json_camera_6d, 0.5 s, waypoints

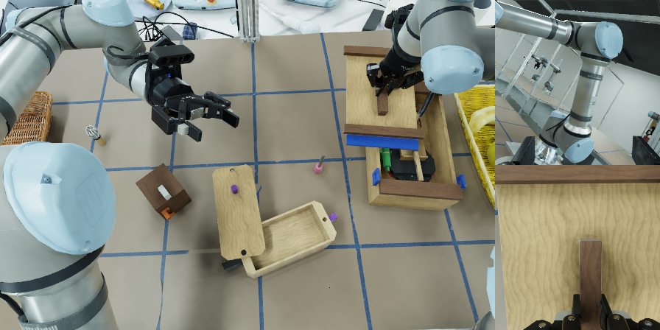R 331 -181 775, 3 32 95, 99 8 -6, 19. L -47 -61 555, 73 52 -44, -65 34 -68, 88. Camera 817, -4 -41 -91
{"right": {"position": [0.331, -0.181, 0.775], "rotation": [0.095, -0.943, 0.319, 0.995, 0.079, -0.063], "gripper": 0.019}, "left": {"position": [-0.047, -0.061, 0.555], "rotation": [0.200, -0.783, -0.588, -0.652, 0.342, -0.677], "gripper": 0.088}}

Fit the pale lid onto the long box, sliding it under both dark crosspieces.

{"right": {"position": [0.420, -0.132, 0.714], "rotation": [0.096, -0.965, 0.243, 0.993, 0.077, -0.086], "gripper": 0.000}, "left": {"position": [-0.047, -0.061, 0.555], "rotation": [0.201, -0.784, -0.587, -0.653, 0.340, -0.677], "gripper": 0.088}}
